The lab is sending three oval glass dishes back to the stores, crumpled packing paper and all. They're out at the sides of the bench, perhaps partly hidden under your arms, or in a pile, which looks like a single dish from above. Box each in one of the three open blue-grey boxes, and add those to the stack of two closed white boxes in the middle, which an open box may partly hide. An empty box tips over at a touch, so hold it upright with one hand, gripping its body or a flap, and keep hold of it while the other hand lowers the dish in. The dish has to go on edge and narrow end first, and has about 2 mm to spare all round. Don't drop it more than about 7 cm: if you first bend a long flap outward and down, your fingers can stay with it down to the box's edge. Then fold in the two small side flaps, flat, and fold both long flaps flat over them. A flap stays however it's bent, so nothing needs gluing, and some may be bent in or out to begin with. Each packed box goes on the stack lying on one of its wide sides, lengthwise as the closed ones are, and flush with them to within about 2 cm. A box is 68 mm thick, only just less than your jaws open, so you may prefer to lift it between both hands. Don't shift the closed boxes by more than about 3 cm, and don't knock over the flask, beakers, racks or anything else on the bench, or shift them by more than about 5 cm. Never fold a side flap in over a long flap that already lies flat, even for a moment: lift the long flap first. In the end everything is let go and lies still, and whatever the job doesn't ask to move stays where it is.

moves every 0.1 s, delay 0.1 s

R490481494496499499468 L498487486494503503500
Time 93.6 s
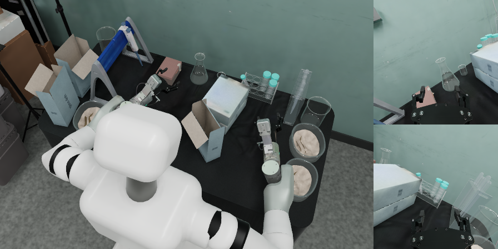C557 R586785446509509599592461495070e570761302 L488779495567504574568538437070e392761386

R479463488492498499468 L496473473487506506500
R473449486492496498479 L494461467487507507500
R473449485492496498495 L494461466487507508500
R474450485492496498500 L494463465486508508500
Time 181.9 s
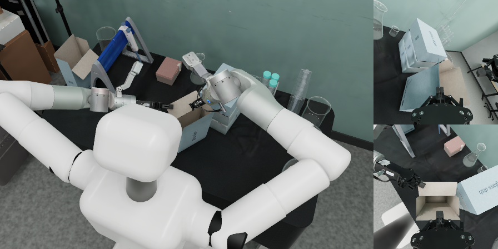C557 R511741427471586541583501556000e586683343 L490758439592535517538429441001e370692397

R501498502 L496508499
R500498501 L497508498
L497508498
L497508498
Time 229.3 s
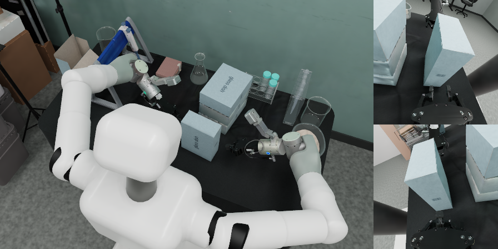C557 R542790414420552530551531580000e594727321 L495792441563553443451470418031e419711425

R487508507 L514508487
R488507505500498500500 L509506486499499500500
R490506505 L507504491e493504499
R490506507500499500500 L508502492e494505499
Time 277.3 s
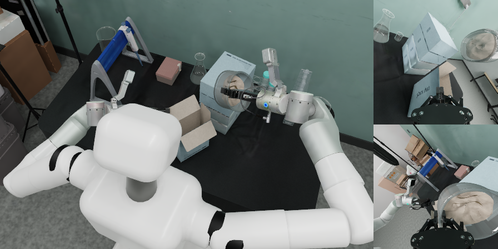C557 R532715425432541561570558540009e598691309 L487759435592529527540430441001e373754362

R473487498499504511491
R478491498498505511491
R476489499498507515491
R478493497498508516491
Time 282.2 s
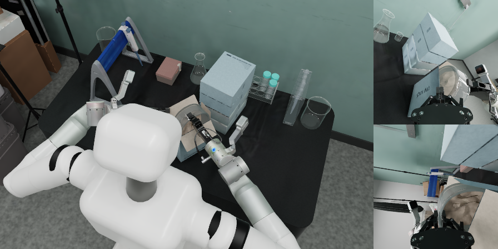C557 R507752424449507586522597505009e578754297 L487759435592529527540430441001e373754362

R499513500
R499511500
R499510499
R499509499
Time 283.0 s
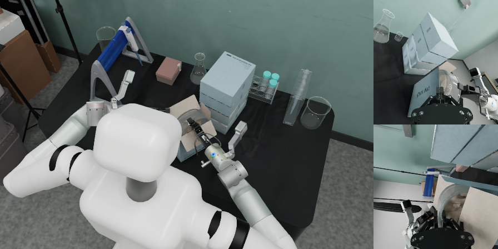C557 R507759424449507586522597505009e576755296 L487759435592529527540430441001e373754362

R499502499
R499502499
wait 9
R500500500500500500514
R500500500500500500507
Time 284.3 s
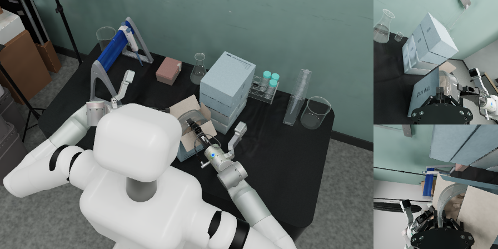C557 R506759423449507586522597504014e576755296 L487759435592529527540430441001e373754362

hold
hold
hold
hold
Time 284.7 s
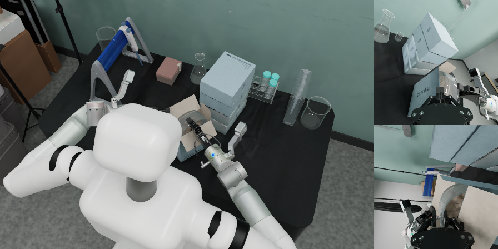C557 R506759423449507586522597505017e577754295 L487759435592529527540430441001e373754362

R506500490
R512500480
R515499476500499498483
R513498477500498497483
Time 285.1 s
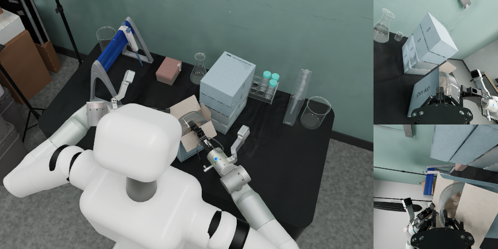C557 R510757418448506585522597506008e580750291 L487759435592529527540430441001e373754362

R507494484500496490492
R501490489500493485500
R499483494503491483500
R500484496503491482500
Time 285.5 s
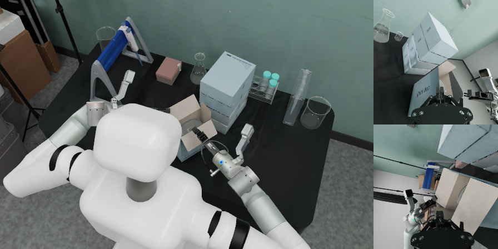C557 R510753412442514580537592511000e585742288 L487759435592529527540430441001e373754362

R501490497503491482500
R501493498503491482500
R501498499503492482500
R501499499503492482500
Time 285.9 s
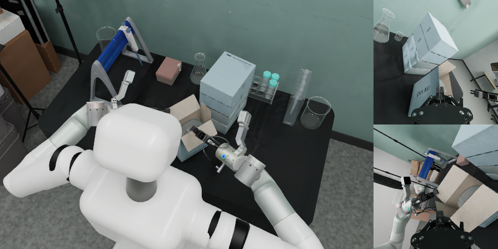C557 R509750410436526573557580521000e589738292 L487759435592529527540430441001e373754362

R501502499503491482500
R501502499503491482500
R501502500503492483500
R500501500503491483500
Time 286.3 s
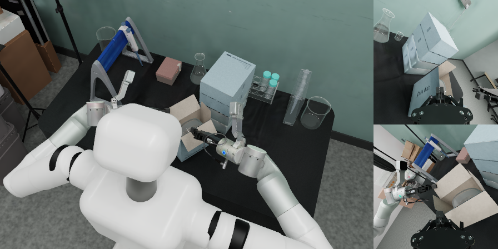C557 R509751409435540565571562533000e591736298 L487759435592529527540430441001e373754362

R500501499503491483500
R500500500503492483500
R499501500503492483500
R498500500503491483500
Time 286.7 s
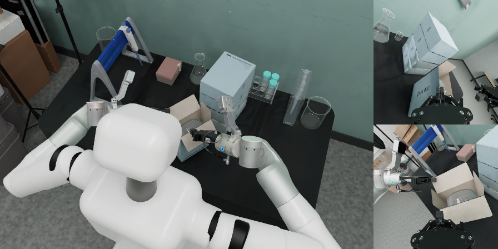C557 R508752407439555557579539547000e592735307 L487759435592529527540430441001e373754362

R499500499503491483500
R499500500504491483500
R499500500504491483500
R498500499503491483500e506479525
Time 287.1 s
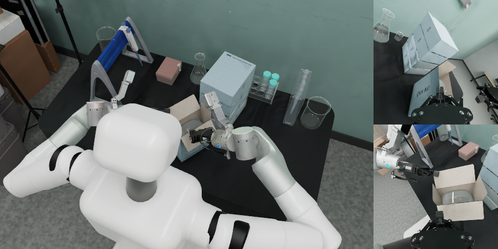C557 R508753406446565553580520557000e592733315 L487759435592529527540430441001e373754362

R499500499503491482500e506474526
R502500500504491481500
R500498502503494489500
R499498501501498497500e501493506
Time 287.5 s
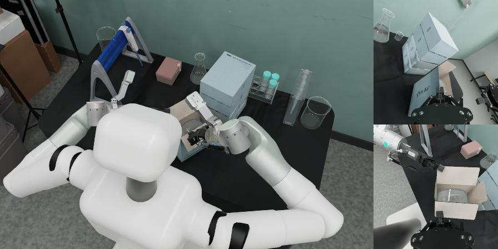C557 R507753405455574550574500567000e593727323 L487759435592529527540430441001e373754362

Re502494500
R503501501
R502502501
R502502501
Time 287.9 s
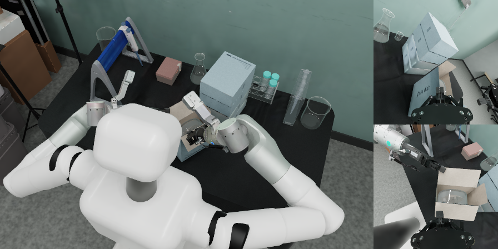C557 R507752405455574550574500567000e593726324 L487759435592529527540430441001e373754362

R502501501
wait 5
R488509498
R477519495500499500500
R468523490499496501500e495502514
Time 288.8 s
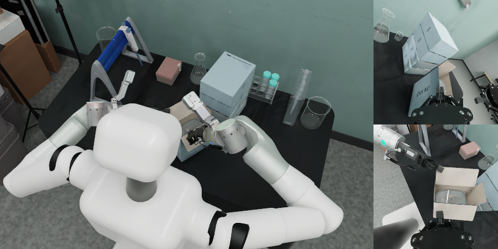C557 R504756405456574550575499566000e592726327 L487759435592529527540430441001e373754362

R469516503499497501500e493496524
R473510518
R481503515
R489500516e496487519
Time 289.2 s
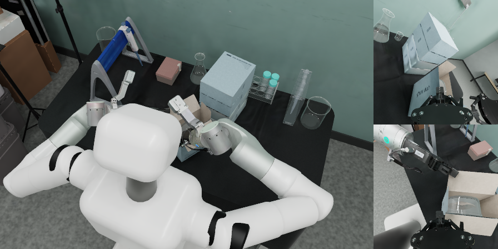C557 R494761409455575549573500568000e589726335 L487759435592529527540430441001e373754362

R494498523e497480520
R507497525
R516498519
R520506515
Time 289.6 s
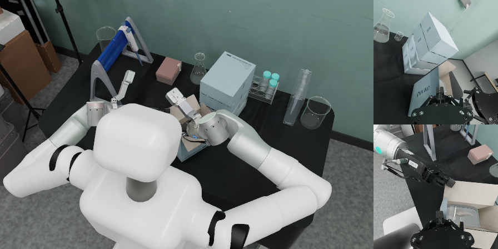C557 R495761417453574548572501569000e589722339 L487759435592529527540430441001e373754362

R520513514e507487493
R513515508e505487495
R510513505
R514496495
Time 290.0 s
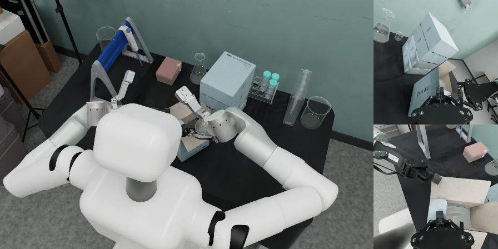C557 R501766421454574549573500568000e591718335 L487759435592529527540430441001e373754362

R523481487
R532481497502503501500
R535490509504504502500
R531497511503504502500
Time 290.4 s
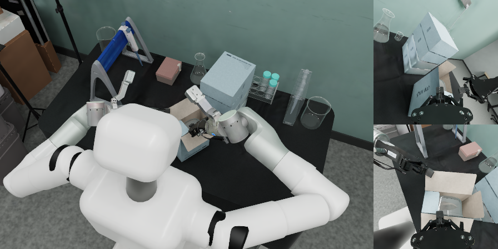C557 R512760420454572551574500567000e595715328 L487759435592529527540430441001e373754362

R531500512502505501500
R532500514502505502500e504493487
R533501515502505502500
R534500517502505501500
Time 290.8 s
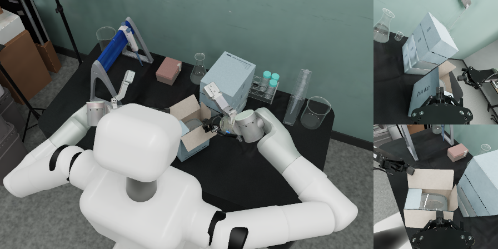C557 R524760425455569556579500562000e597713322 L487759435592529527540430441001e373754362

R532500519502505502500
R524500515502504501500
R504501519
R487501525
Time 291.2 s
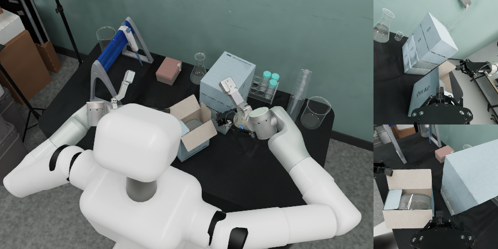C557 R534760432458567561582500557000e596713322 L487759435592529527540430441001e373754362

R476500520
R473499512
R473500499
R475502489e497512502
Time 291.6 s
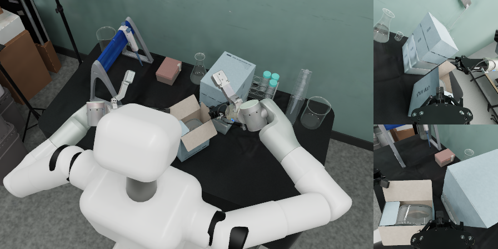C557 R525760438458567561582500557000e594715329 L487759435592529527540430441001e373754362

R477508485e498514497
R478514486
R485515490
R490514493
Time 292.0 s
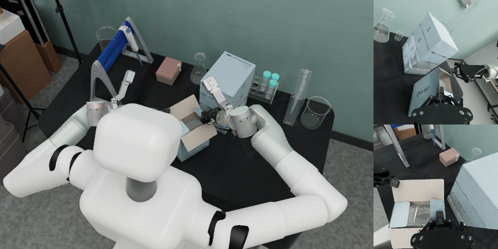C557 R518765433458567561582500557000e594718328 L487759435592529527540430441001e373754362

R500496484
R506479472
R508480483
R504491496
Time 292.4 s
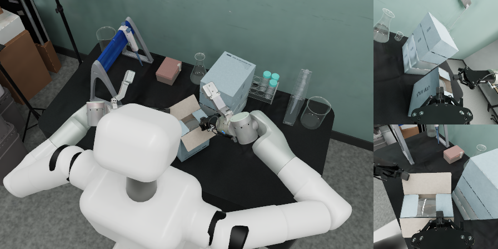C557 R520760426457567560582500558000e596718324 L487759435592529527540430441001e373754362

hold
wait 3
R504502486507500505500
R508505473513500509500
R510511472507501507500
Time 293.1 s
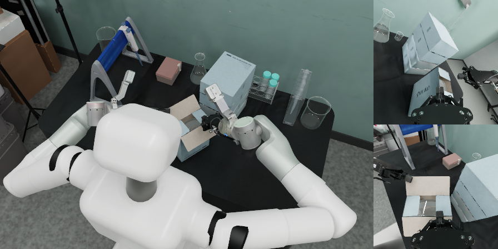C557 R521760421452556568581499558000e597717312 L487759435592529527540430441001e373754362

R510512472506501507500
R510508470512500509500
R510513474507501507500
R507521480506501507500
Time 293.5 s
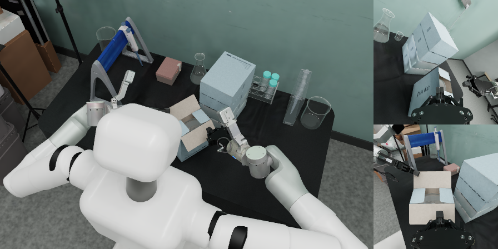C557 R524762412447540575582499558000e597717296 L487759435592529527540430441001e373754362

R504524484511500509500
R504539486509500509500
R502544493508500508500
R498534497506500506500
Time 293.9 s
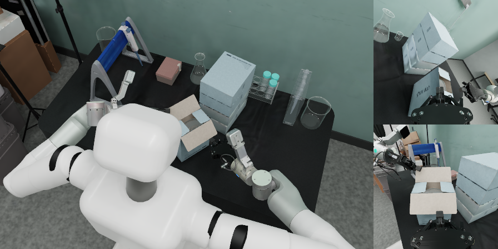C557 R526772409444522580582499558000e596720294 L487759435592529527540430441001e373754362

R493530504504500505500
R488528512505499505500
R482520519503499503500
R478509524
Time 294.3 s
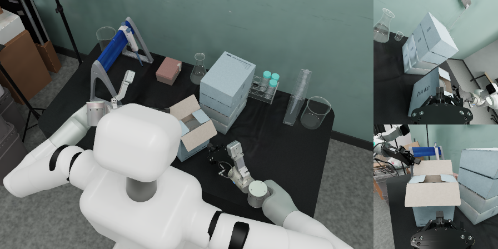C557 R523783413443515581582500557000e594728300 L487759435592529527540430441001e373754362

R485490515
R496478504e501497495
R504473496e503490485
R506474493
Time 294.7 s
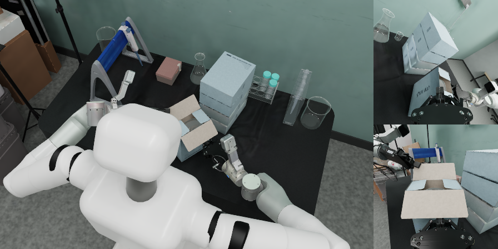C557 R520776416443514581581500558000e594729303 L487759435592529527540430441001e373754362

R504473493
R503471496
R500469500500500499500
R498470503499500499500
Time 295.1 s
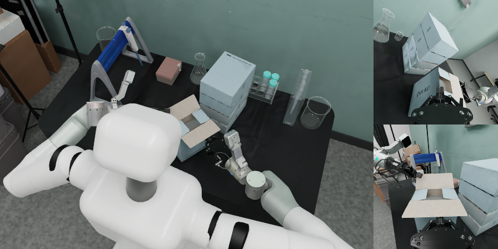C557 R521766414443516581582501558000e595724298 L487759435592529527540430441001e373754362

R493471510497500497500
R490474515495500495500
R485477519494499494500
R482482522493498494500
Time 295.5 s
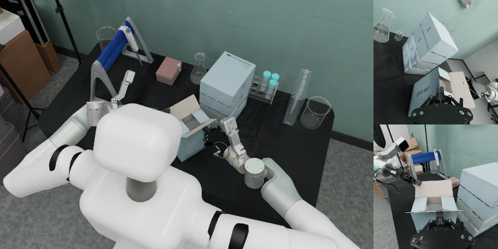C557 R518758420445529578582502557000e596722304 L487759435592529527540430441001e373754362

R480489524493498494500
R480494525493499494500
R481502524493499494500
R482508522493499493500
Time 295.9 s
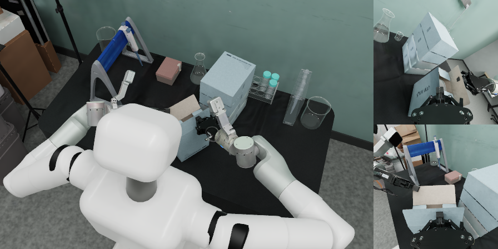C557 R511759429448544574582501557000e595725317 L487759435592529527540430441001e373754362

R486514517493499494500
R488516512493499495500
R493516506495499497500
R495512503e495509505
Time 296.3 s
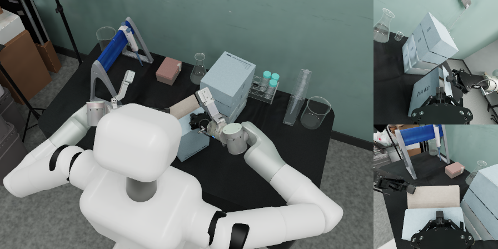C557 R508765433451553569582500558000e593726324 L487759435592529527540430441001e373754362

R509496492e503500488
R519481482
R528471480
R530469480
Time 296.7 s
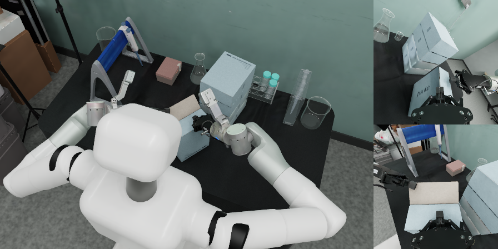C557 R514760427450553568581502558000e595724320 L487759435592529527540430441001e373754362

R519481489
R508493498
hold
hold
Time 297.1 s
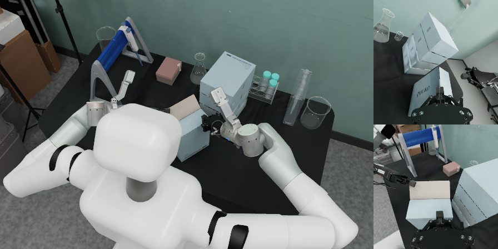C557 R519755424451553569582501558000e597719312 L487759435592529527540430441001e373754362

R510491495 L503498495502500501500
R520481490 L506496490505500503500
R526477492 L507495488505500503500
R522480491499499497500 L508495490507503503500
R519482488497496496500 L509494490509507504500
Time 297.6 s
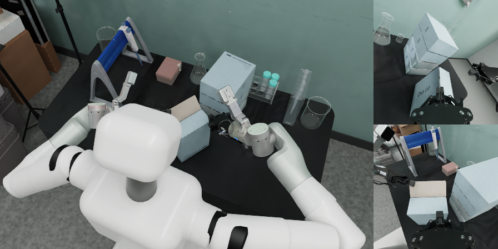C557 R526749420450555567580501559000e598715308 L489758433590532530544438435001e372753363

R509487490494493494500 L510495492510510505500
R502494492492492492500 L510495493510512505500
R496495497496494495500 L509495495510512505500
R498495502 L508495496511512505500
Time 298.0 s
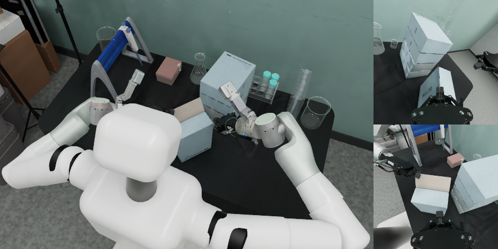C557 R528745415449564557574501567000e598712308 L492757432591535523538452421001e371749370

L508495497511511505500
L508495499511511506500
L507495498511511504500
L506496498512511503500
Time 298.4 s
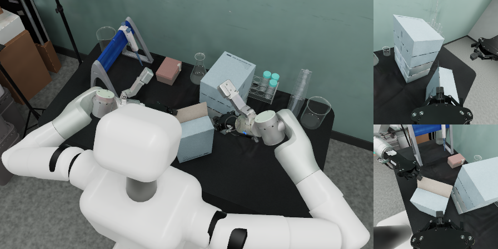C557 R528745416449565557574500567000e598712309 L494756431591540514528469409001e370744379

L507496497512511502500
L507496496512511502500
L507496495512511502500
L507497494512511502500
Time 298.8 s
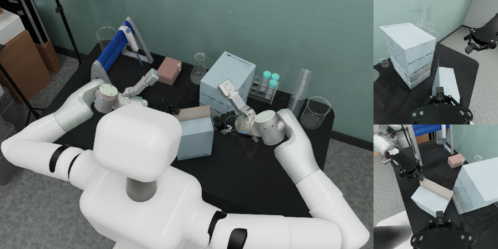C557 R528745416449565557574500567000e598712309 L497755431590542509514490401001e371740385

L507496494511512501500
L507496493511512501500
L507497493511512500500
L506497492511512499500
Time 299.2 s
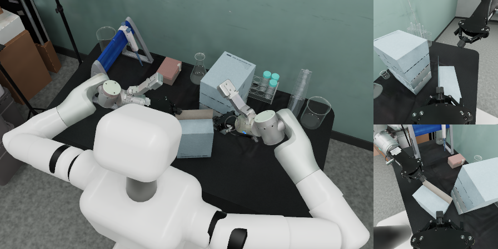C557 R528745416449565557574500567000e598712309 L498755431590543503501506400001e372738389

L506497492511512498500
L505498493512512498500
L505498493512512498500
L505498492511512498500
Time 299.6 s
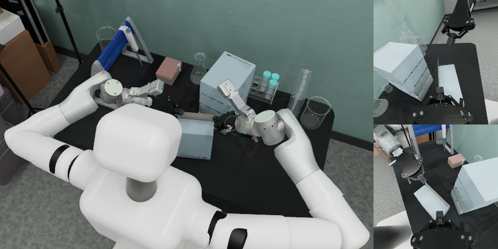C557 R528745416449565557574500567000e598712309 L500756430591542497486524404001e373737391

L505498492511512497500
L505498491511512497500
L505498492511512496500
L504499492511512495500
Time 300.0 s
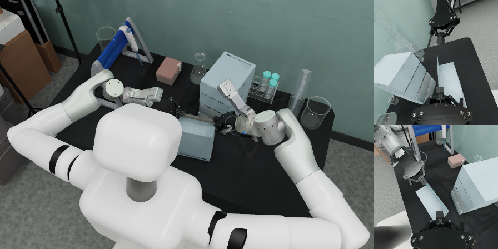C557 R528745416449565557574500567000e598712309 L501757429591540489471543414001e375738393

L504500493510512495500
L503499494510512494500
L503499494511512494500
L504499494511512495500
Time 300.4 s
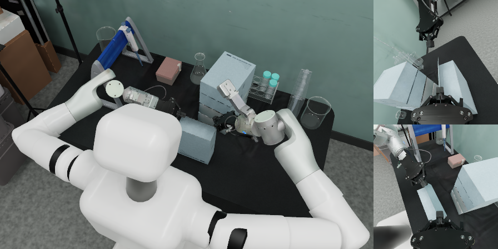C557 R528745416449565557574500567000e598712309 L502758428592536482464556426001e377740394

L505499496509510496500
L505500499507509496500
L505499500502506498500
L505499501498503501500
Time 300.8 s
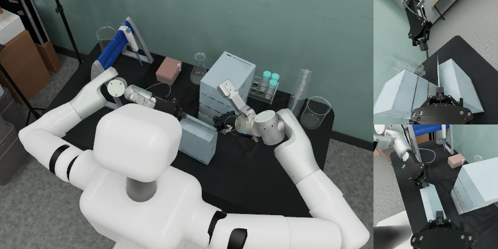C557 R528745416449565557574500567000e598712309 L503758429591534476459565435001e381743396

L505498501498502501500
L505499502498502501500
L505499502498502501500
L504499499
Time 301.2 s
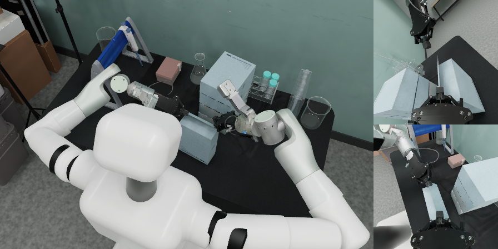C557 R528745416449565557574500567000e598712309 L505758432590535475458562434001e384744398

L502500496
L501500495
L501499494
L501499494
L501500494
L500500495
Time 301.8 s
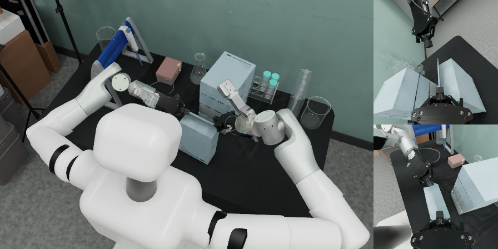C557 R528745416449565557574500567000e598712309 L505758432590535475458562434001e385744399

L500500496
L500500496
L500500497
hold
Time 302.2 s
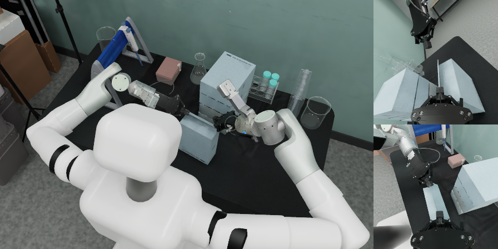C557 R528745416449565557574500567000e598712309 L505758431590535474457562434001e385744399

hold
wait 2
R498505505 L500500500500500500514
R496509510 L500500500500500500514
R494512511 L487494505500500500511
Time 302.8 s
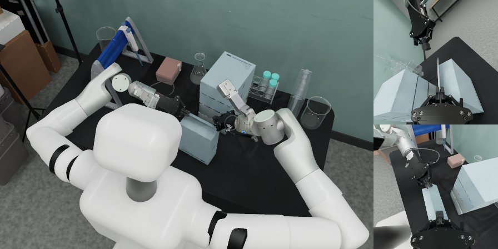C557 R527747418449565557574500567000e598712311 L505759430589536473456561434012e384743399

R494512511 L474486511
R497508507 L478489512
R497508507 L479492512500498501500e485481499
R496510510 L474490512498499501500e483477499
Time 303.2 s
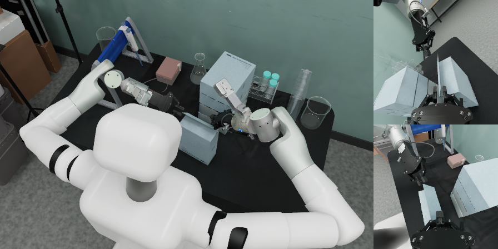C557 R526750421449565557574500567000e598714315 L497755431589535472455560434014e380739398

R494512511 L476496516495498506518
R494512510 L484502514492498509518
R493514501 L492505512489498510511
R491516493 L495507512487498511500
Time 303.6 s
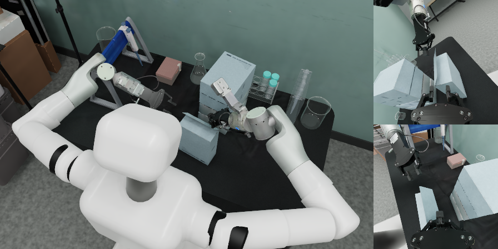C557 R524755425449564557574500567000e597716318 L489757436585542468450545426031e379734400

R489516486 L498509511486499511500e512490517
R490516483 L499510511487499511500e513487518
R491518484 L499517509487498512500
R492520485 L502520507487498511500
